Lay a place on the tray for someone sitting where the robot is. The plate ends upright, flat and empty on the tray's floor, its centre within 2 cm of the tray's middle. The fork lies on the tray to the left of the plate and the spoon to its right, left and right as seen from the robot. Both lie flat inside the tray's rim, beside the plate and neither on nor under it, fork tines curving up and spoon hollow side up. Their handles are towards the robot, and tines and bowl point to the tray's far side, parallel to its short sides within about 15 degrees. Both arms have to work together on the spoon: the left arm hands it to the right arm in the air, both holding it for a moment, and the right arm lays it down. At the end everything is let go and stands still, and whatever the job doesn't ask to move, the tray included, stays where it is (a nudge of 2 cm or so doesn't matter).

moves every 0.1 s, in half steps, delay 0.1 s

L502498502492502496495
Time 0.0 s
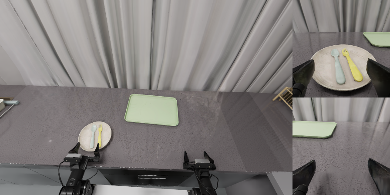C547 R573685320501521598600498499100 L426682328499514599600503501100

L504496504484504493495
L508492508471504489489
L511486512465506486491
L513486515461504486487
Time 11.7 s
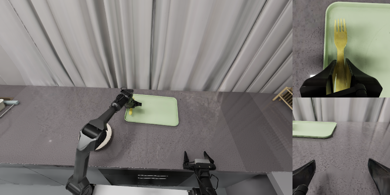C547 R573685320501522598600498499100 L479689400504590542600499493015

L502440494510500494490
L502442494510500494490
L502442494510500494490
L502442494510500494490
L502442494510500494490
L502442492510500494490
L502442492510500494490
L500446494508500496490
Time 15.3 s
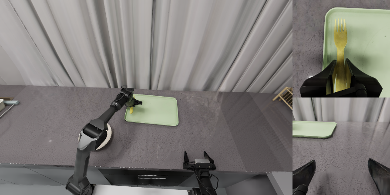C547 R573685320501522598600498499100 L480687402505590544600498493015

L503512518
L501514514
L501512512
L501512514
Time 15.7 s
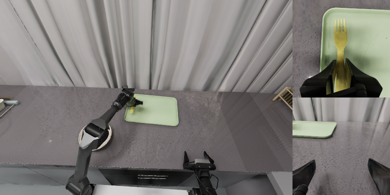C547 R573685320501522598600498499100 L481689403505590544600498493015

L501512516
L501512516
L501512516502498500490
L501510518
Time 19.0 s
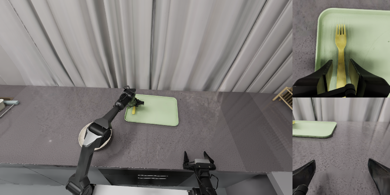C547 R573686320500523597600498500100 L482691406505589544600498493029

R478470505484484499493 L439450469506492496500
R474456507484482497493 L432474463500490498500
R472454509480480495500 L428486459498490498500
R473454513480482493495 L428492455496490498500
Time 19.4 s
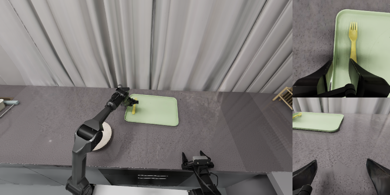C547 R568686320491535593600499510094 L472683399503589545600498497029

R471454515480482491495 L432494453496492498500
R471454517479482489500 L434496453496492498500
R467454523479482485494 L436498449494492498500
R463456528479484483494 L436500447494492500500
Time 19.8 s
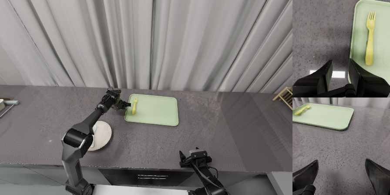C547 R564682321484546587598499519089 L462682391501591542600498502029

R459456532481482481500 L438504445492492500500
R445456534483484481493 L441508443492492500505
R438456539487484477493 L441510439490490498505
R436456545491490476500 L443512436490490498500
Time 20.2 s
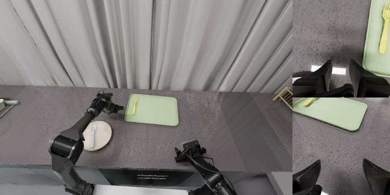C547 R554677325478560577594493532078 L450680380498592538600498508033

R438458545497492474494 L447514434488490499500
R436462541503494476494 L449516432486492501500
R434464539505494476500 L451518430484492501500
R459466532507500482500 L466520449486494499500
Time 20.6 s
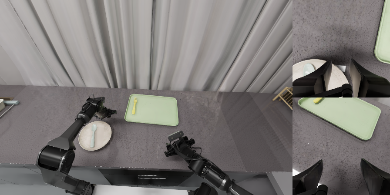C547 R540674331479567571590485541071 L441679369497593536599498514033

R459468526511500481495 L466526447486494499500
R453466524515500483495 L461530442484494499500
R441464527517500481500 L455532430482494501500
R463464526515502485500 L468530447484496501500
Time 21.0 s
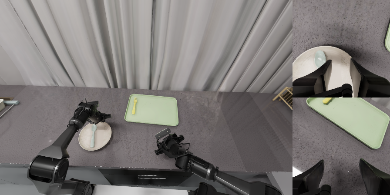C547 R529674333480568570586478546067 L434679360496594533598498517034

R463462522519504487495 L466536449482496499500
R457462518521504487495 L458542446482498499500
R449460518523504487500 L455546440480498499500
R467458521522504489500 L466542451482500499500
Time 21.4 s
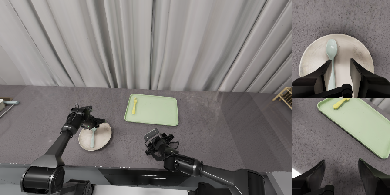C547 R517675334481567572583472549062 L427681352495595529598499520034

R477454519524506491500 L483534473484500499500
R485454517524508493500 L497530486486500497500
R487452517524508495500 L502528492486500497500
R495450518522508495500 L502528492488500497500
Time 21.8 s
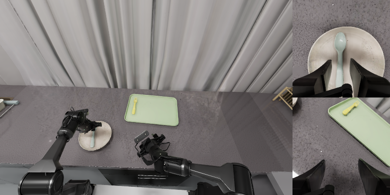C547 R507676333479565573580468551062 L423682348494596528598500520034

R501448520522510495500 L502528492488500497500
R507446522522510495500 L504528492488498497500
R511446522522510495500 L504526494488498497500
R513446523522510497500 L502526494488498497500
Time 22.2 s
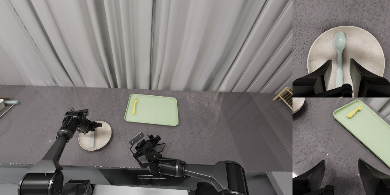C547 R502676332478564574578467552062 L423682347494596528598500519034

R513444523522512497500 L502526494488498497500
R513444523522512497500 L502526494488498497500
R517442523522512497500 L504526494488498497500
R523442525522512497500 L502526494488498497500
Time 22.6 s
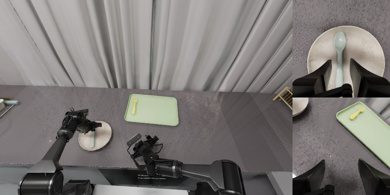C547 R499677332478563574578466553062 L423682347494596528598500519034

R529442527520512497500 L502526494488498497500
R529440527520514497500 L502526494488498497500
R531440527520514497500 L504526494488498497500
R531442527520514497500 L502526494488498497500
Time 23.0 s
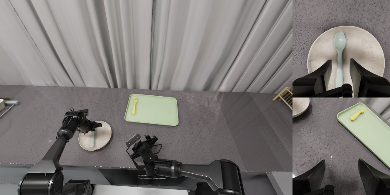C547 R498677331478563575577465553062 L424682347495596528598500519034

R531442527520512497500 L502524496488498497500
R531442527520512497500 L502524496488500497500
R531442527520512497500 L502524496488500499500
R531442527520512497500 L502524496488500499500
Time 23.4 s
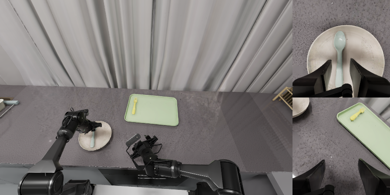C547 R498677332478563575578465553062 L424682347495596527598500519034

R531442527520512497500 L502524496488498499500
R529450523516512497500 L500524496490498498500
R527462517512510499500 L500524498490498498500
R522478509508508498500 L500524498490500498500
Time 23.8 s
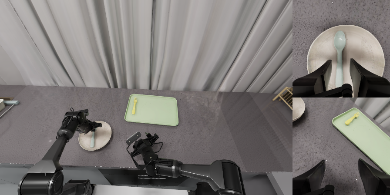C547 R499672334479559578579462549062 L424682347495596527598500519034

R520486507506508498500 L500522498490500498500
R518488507506508498500 L500522498490500498500
R518488507504508498500 L500524498490498498500
R518490505504506498500 L500524498490498498500
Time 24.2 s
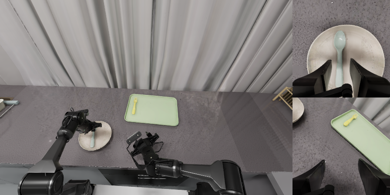C547 R500671334479558579579462548062 L424682347495596527598500519034

R518490507504506496500 L500524498490498498500
R518490507504506498500 L500522498490500498500
R518490507504506498500 L500522498490500498500
R518490505504508498500 L502520498490500498500
R518490505504506496500 L502518496492500498500
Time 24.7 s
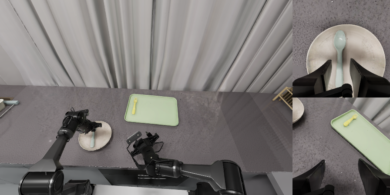C547 R500671334479557579579462548062 L424683347495596526598500519034

R518490507504506496500 L502516496492500498500
R518490507504506496500 L502516496492498498500
R518490507504508498500 L502516498492500498500
R518490505504508498500 L500522496490500498500
R518490507504508498500 L500528496488500499500
R518490505504506496500 L502530496486498499500
R518490505504506496500 L502532496486500499500
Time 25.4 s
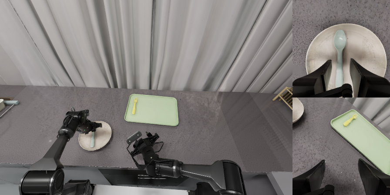C547 R500671334479557579579462548062 L424684347495597525598500519034

R518490507504506496500 L500532494486498499500
R516490507504508498500 L500530494486498499500
R518490507504508498500 L500532494486498499500
R518490507504508498500 L500534494486500499500
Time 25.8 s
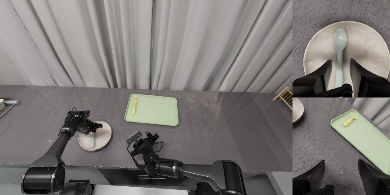C547 R500671334479557579579462548062 L424687347495598521598501519034

R516490505504506496500 L500532494486500499500
R518490505504506496500 L500532494486500499500
R518490507504506498500 L500532494486498499500
R518490507504508498500 L500530494486498499500
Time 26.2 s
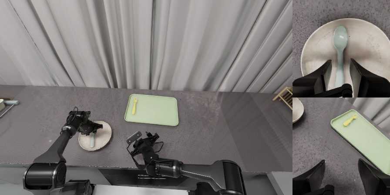C547 R500671334479557579579462548062 L423690347495598517598501519034

R518492505504508498500 L500532494486498499500
R516490505504506498500 L500532494486500499500
R518490507504506496500 L502530494486500499500
R518492507504506496500 L502530494486500499500
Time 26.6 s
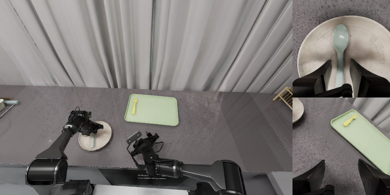C547 R500671334479557579579462548062 L423692347495599513598502519034

R518492507504506496500 L502532492486498499500
R516490505504508498500 L500530492486498499500
R518490505504508498500 L500530492486500499500
R518490507504506498500 L500530492486500499500
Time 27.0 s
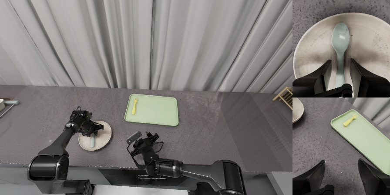C547 R500671334479557579579462548062 L423695347495599509598503519034

R516492507504506496500 L502526492488500499500
R516492507504506496500 L502524494488498499500
R516490505504506498500 L502522494490498498500
R516490507504506498500 L500500500500500500500
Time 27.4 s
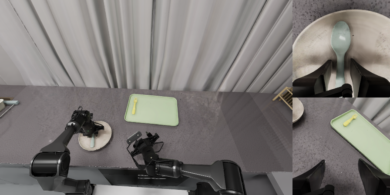C547 R500671334480557579579462548062 L423697346496600506598503519034

R516490507504506498500
R516492507504506498500
R516492505504506498500
R516492505504506496500 L500504496
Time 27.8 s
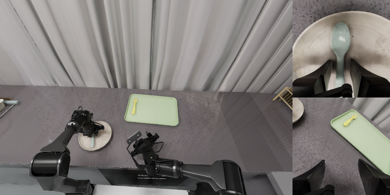C547 R500671334480557579579462548062 L423697347496600507598503519034

R516490507504506496500 L500502496
R516490507504506498500 L500502496498500500467
R516492507504506498500 L500502496498500500467
R516492505504506498500 L500502496498500500482
R516492505504506498500 L500502496498500500487
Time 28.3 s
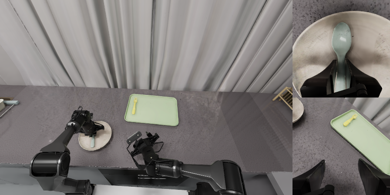C547 R500671334480557579579462548062 L423697347496600507598503519014

R516490507504506498500 L500504496498500500487
R516490507504506498500 L500502496498500500487
R516492507504506496500 L500478498508500500490
R516492505504506496500 L500452500516500499490
R516490505504506498500 L510420506528498499490
R516490507504506498500 L520402509536496496490
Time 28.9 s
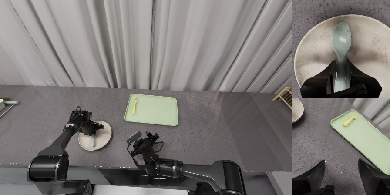C547 R500671334480557579579462548062 L423692347495599513598502519014

R516492507504506498500 L545420518530490491490
R516492507504506496500 L569446523519488487490
R516492505504506498500 L579468527511486483490
R516492505504506498500 L585480524507486482490
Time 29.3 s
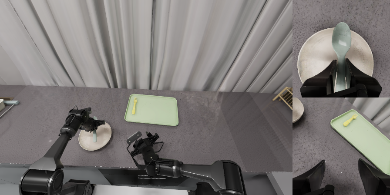C547 R500671334480557579579462548062 L430680350498596529597495524014

R516490507504506498500 L587486522503486482490
R516490507504506498500 L587490522501486482490
R516492507504506496500 L591492520501484482490
R516492505504506496500 L593494516501484482490
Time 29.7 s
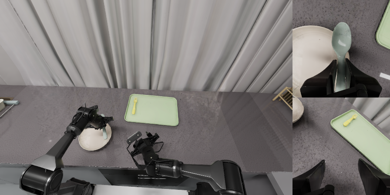C547 R500671334480557579579462548062 L444677353504595531594486531014

R516490505504506498500 L591492512501486482490
R516490507504506498500 L591492514501488484490
R516492507504506498500 L591492516501488484490
R518492507504506496500 L591492516501488486490
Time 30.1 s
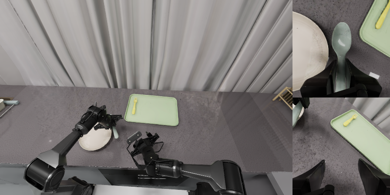C547 R500671334480557579579462548062 L459676353510595531590478538014

R516492505504506498500 L593494516503488486490
R516490505504506498500 L593494518503488486490
R516490507504506498500 L587494518503490488490
R516492507504506496500 L565494517504494492490
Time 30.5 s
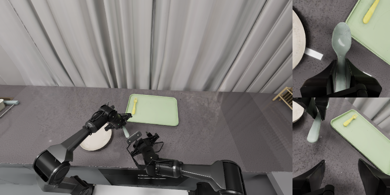C547 R500671334480557579579462548062 L473676354514594530585473545014

R516492507504506496500 L555494518506496492490
R516490505504506498500 L549494518506496494490
R516490507504506498500 L549492518506496494490
R516492507504506498500 L543492516506498494490
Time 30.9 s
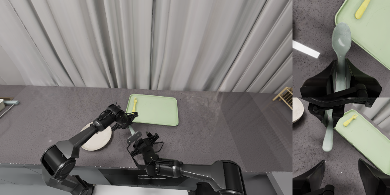C547 R500671334480557579579462548062 L481677355516594530583471547014

R516492507504506496500 L537492514506498496490
R516490505504506498500 L531492513506498496490
R516490505504506498500 L529490513508500496490
R516492507504506498500 L527490513506500496490
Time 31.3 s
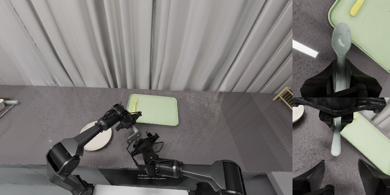C547 R500671334480557579579462548062 L486677356516594530582470549014

R518492507504506498500 L527490513506500496490
R516492507504506498500 L527490513506500496490
R516492505504506496500 L521492511506500496490
R516492505504506496500 L514490509508500496490
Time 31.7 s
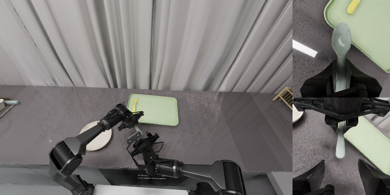C547 R500671334480557579579462548062 L488677356517594530581470549014

R516490507504506498500 L510488510508500498490
R516492507504506498500 L510488510508502498490
R516492507504506498500 L508490508506502498490
R516492505504506496500 L508490510506502496490
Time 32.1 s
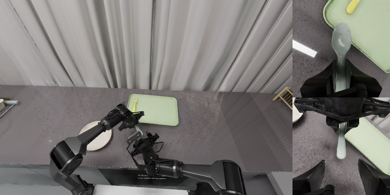C547 R500671334480557579579462548062 L489677356517594531581469550014

R516492505504506496500 L508490510506502496490
R516490507504506498500 L508488510506500498490
R516490507504506498500 L508490510506500498490
R516492507504506498500 L508490508506500496490
R516492505504506496500 L508490508506502498490
R516492505504506496500 L508490508506502498490
R516490507504506498500 L508490508506502498490
R518490507504506498500 L508490508506502498490
R516492507504506498500 L508490508506502496490
R516492505504506496500 L506490508506500498490
R516492505504506496500 L506490508506500498490
R516492507504506496500 L506492506506500498490
R516492507504506498500 L506490506506502498490
R516492507504506498500 L506492506
R516492507504506498500 L506492506
R516492507504506496500 L506490506
R516492505504506496500 L506492506
R516492505504506498500 L506492506
R514492505504506498500 L506492506
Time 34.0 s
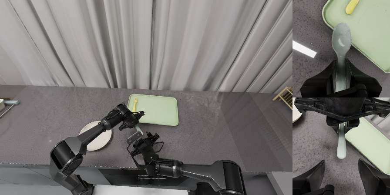C547 R500671334480557580579461548062 L489677357517593531581469550014

R514492505504506498500 L506492506
R514492505502506498500 L506492506
R514494503 L504492504
R512494503 L502494504
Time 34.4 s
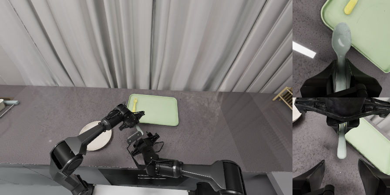C547 R500670334480557580579461547062 L490677357517593532581468549014

R512494505 L502496502
R512494505 L500496502
R507502520500506498500 L500496502
R499510534500508498500 L500496502
R497510530500506498500 L500496502
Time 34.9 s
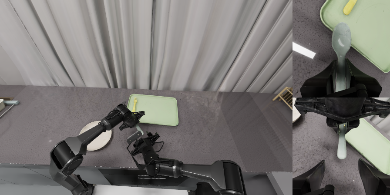C547 R500670335481557580580461547062 L490677357517593533581468549014

R495516530498506498494 L500496502
R495516530498504498494 L500496502
R495514530
R497512522
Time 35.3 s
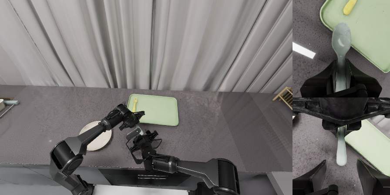C547 R499673339482558580581462546057 L490677357518593533581467549014

R499508520500504498494
R501508520500504498494
R501506522
R503508522
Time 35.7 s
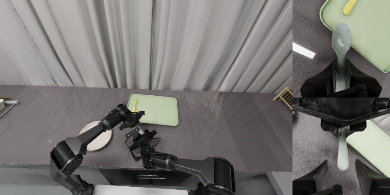C547 R498675342483559579581462545051 L490677357518593533581467548014

R501506522
R503504518
R505500512
R504498508
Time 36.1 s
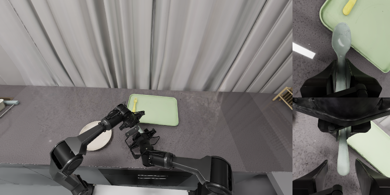C547 R497677344483559579580462546051 L490677357518593533581467548014

R506496508
R506496508
R506496506
R506496506
R506496506
R506496506
R506496506
R506498506
R506498506
R504498504
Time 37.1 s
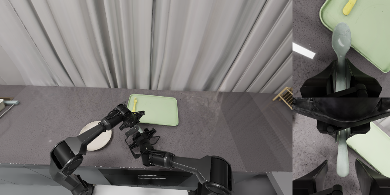C547 R498677345483559579581462545051 L490676357518593533581467548014

R504500502
R504500502
R504500502
R504500502
R504500502
R504500502
R504500502
R504500502
R504500502
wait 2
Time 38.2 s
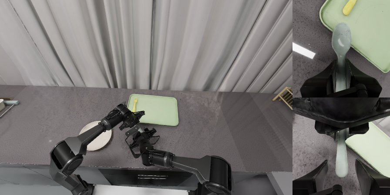C547 R498677345484559579581462545051 L490676357518593533581467548014

R500500500500500500460
R500500500500500500460
R500500500500500500465
R500500500500500500479
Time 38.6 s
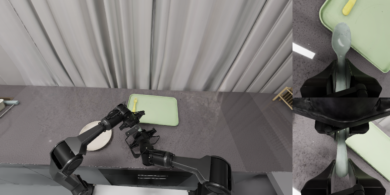C547 R498677345484559579581462545022 L490676358518593533581467548014

R500500500500500500479
R500500500500500500479
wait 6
L500500498498500500521
L500500498498500500521
L500500498500500500515
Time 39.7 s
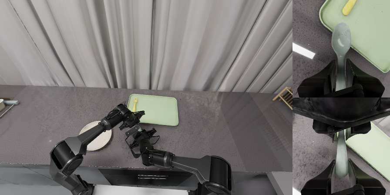C547 R498677345484559579581462545022 L490676358518593533581467548026

hold
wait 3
L491478486502498496500
L483452477506498492500
R519502513498506504490 L457456470506488492500
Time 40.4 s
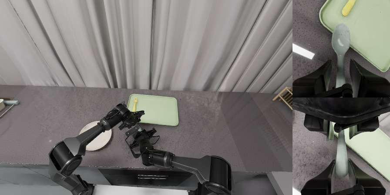C547 R498677345484559579581462545022 L490674357519592535581465547033

R535504526496512508490 L435476469502478492500
R543506532496514510490 L425496471498474492500
R552510536495514514490 L423512477496472494506
R558510539493516518490 L425520479498472494506
